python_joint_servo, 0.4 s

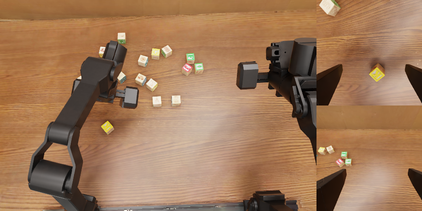R joints 1 71 74 -45 0 -1, 354 -248 297, 74 1 -67, 2 -100 0, 86. L joints -15 103 81 -64 -12 -8, 341 196 125, 12 19 -98, -11 -97 -20, 86. Camera 18 39 904, 36 -1 -93, -4 -100 -1
right.servo_j([0.012, 1.244, 1.293, -0.785, -0.005, -0.012])
right.gripper.move(0.086)
left.servo_j([-0.268, 1.802, 1.410, -1.119, -0.217, -0.141])
left.gripper.move(0.086)

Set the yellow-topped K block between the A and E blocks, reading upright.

left.servo_j([-0.253, 1.789, 1.393, -1.112, -0.219, -0.170])
